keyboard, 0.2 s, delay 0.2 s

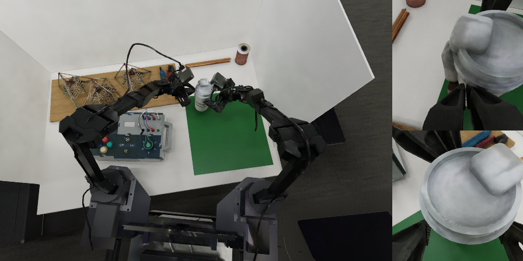R 64 837 433, -67 66 34, 45 0 89, 68. L -6 828 455, 69 64 32, 41 1 -91, 0. Camera 995, 1 95 31, 100 -1 0

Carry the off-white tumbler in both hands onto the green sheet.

R> f6 x23 L> f6 s1
